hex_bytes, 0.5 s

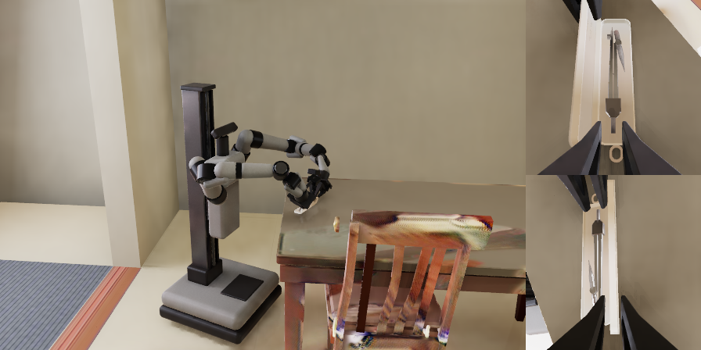R 174 786 1776, 21 75 63, 76 28 -58, 13. L 220 799 1879, -41 71 -58, -81 1 58, 16. Base. Camera 1565, 0 34 94, 100 0 0

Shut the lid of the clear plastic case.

800800800800800800DC97CD80B8567F68127E5CF2800800800
